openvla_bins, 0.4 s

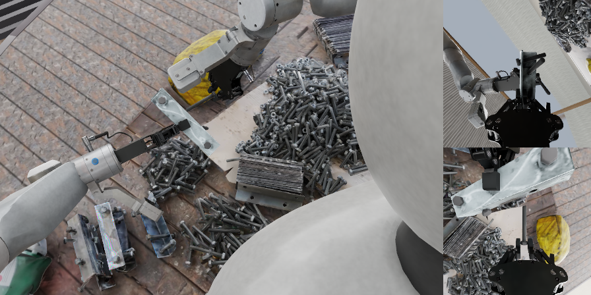R -11 -114 762, -34 38 86, -52 -84 16, 14. L -72 -42 701, 87 -45 20, -26 -7 96, 3. Camera 811, 0 -56 -83

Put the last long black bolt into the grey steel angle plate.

122 114 122 133 118 104 0 128 128 128 128 128 128 0
